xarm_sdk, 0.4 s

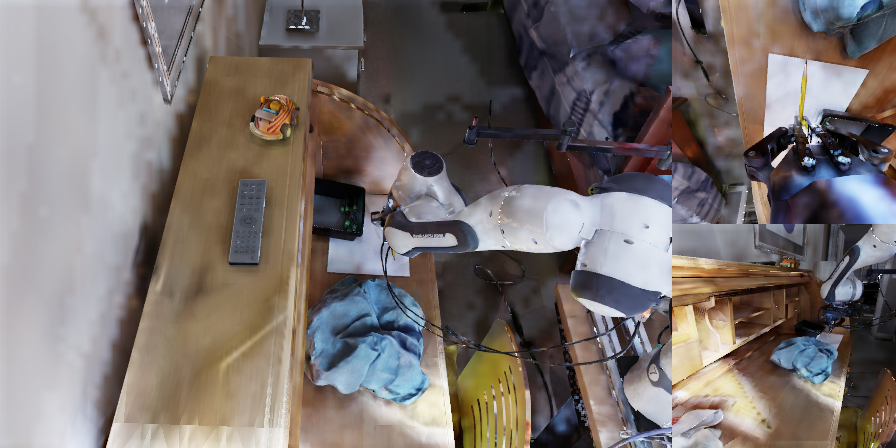R 566 -401 91, 12 -25 -96, 99 12 9, 6. Camera 701 466 1209, 0 -62 -79, -100 -2 1
arm.set_servo_cartesian([565.9, -400.6, 91.3, 174.4, 15.2, 95.6])
arm.set_gripper_position(60)

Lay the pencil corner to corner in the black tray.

arm.set_servo_cartesian([626.6, -440.4, 104.3, 172.5, 19.1, 108.7])
arm.set_gripper_position(2)
